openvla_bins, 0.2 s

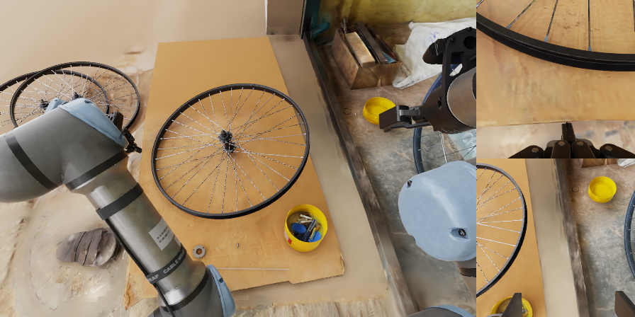R 326 -61 539, 8 11 99, 100 -1 -8, 88. L -382 -32 1094, 61 40 69, 11 82 -57, 1. Camera 871, -5 -57 -82

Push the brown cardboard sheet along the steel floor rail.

128 128 128 128 128 128 255 132 127 128 128 128 128 1
